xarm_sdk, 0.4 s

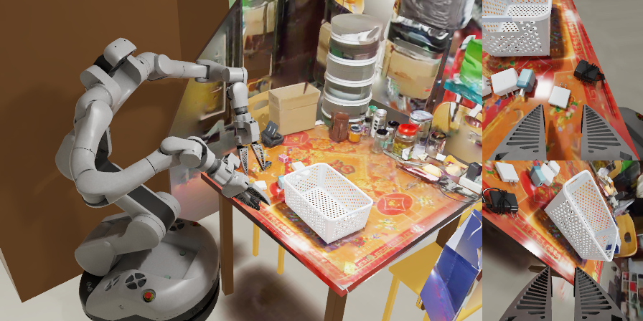R 608 -137 146, 62 31 -72, 76 -1 65, 42. L 481 161 66, 36 -36 -86, -68 -73 2, 70. Camera 987 -1404 1236, -28 78 -56, 94 34 0
right.set_servo_cartesian([608.2, -136.7, 146.1, 138.1, -13.8, 101.5])
right.set_gripper_position(298)
left.set_servo_cartesian([481.2, 161.4, 65.5, 178.7, -30.6, -42.2])
left.set_gripper_position(495)

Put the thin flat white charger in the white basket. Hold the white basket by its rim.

right.set_servo_cartesian([691.7, -106.0, 180.0, 142.8, 0.9, 117.0])
right.set_gripper_position(301)
left.set_servo_cartesian([510.2, 157.2, 71.9, 180.6, -22.3, -56.5])
left.set_gripper_position(490)
